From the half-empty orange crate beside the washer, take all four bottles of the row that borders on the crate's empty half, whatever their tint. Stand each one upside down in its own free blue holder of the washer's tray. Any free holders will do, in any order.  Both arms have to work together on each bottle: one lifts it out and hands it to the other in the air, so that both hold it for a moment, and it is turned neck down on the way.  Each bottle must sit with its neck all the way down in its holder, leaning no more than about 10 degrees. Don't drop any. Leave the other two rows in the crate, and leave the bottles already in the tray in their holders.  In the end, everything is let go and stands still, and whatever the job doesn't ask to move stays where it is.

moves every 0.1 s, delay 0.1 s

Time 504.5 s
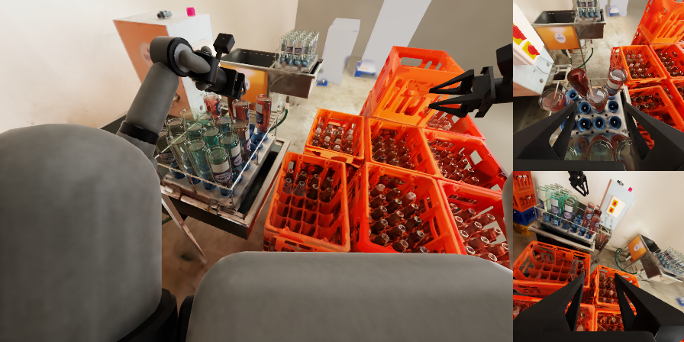C548 R617556367419538545529459587048e622531264 L483562393536555575590501456075e438567293

L495500493e503512496
L499501497
L499503499
L498502499
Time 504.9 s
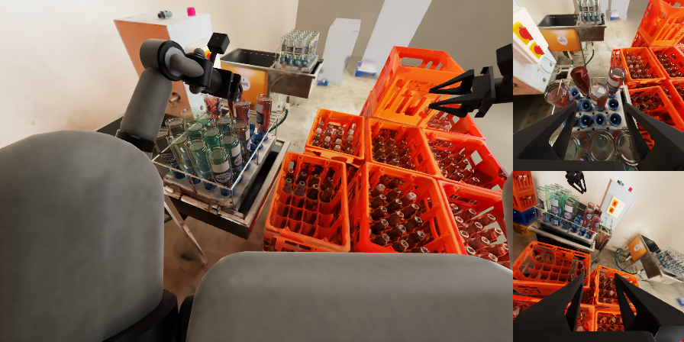C548 R617556367419538545529459587048e622531264 L481561391536554576590500457075e437570291

L498501499
L498501499
hold
hold
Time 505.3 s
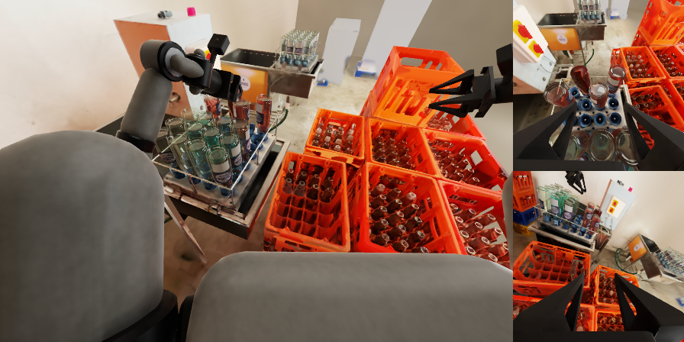C548 R617556367419538545529459587048e622531264 L481562391536554576590500457075e437570290

hold
hold
hold
hold
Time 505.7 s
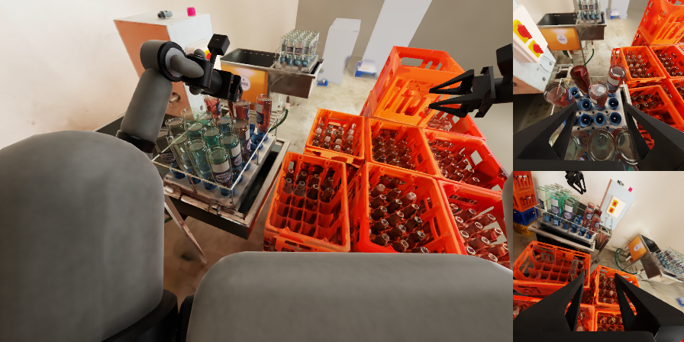C548 R617556367419538545529459587048e622531264 L481562391536554576590501457075e437570290

hold
hold
hold
hold
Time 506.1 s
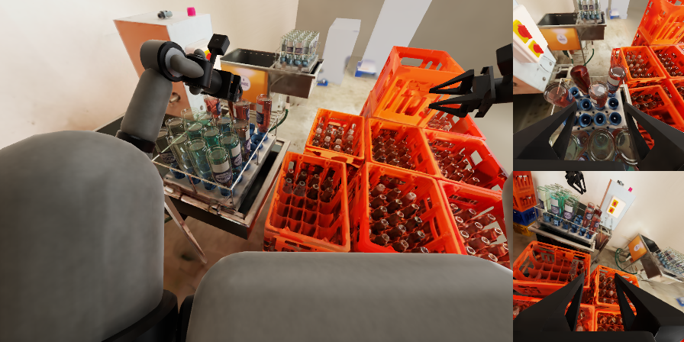C548 R617556367419538545529459587048e622531264 L481562391536554576590501457075e437570290

hold
hold
hold
